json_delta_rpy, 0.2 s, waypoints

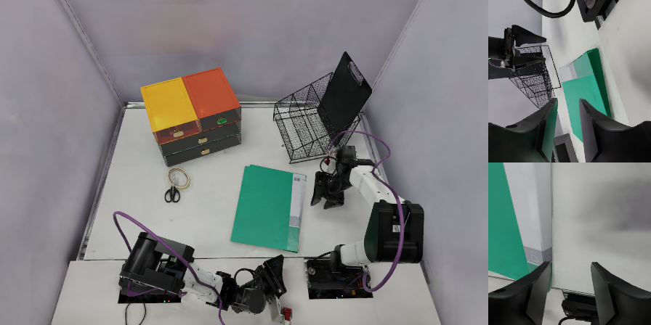R 221 -271 71, 14 24 -96, -14 -95 -26, 47. L 20 -108 81, 45 -83 -34, -22 27 -94, 23. Camera -162 9 970, 53 -1 -85, -2 -100 0

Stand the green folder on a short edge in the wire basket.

{"right": {"position": {"x": 6.8, "y": 4.8, "z": 14.9}, "rotation": {"roll": 15.6, "pitch": 1.5, "yaw": -1.8}}, "left": {"position": {"x": 0.1, "y": 0.0, "z": 0.3}, "grip": 0.27}}
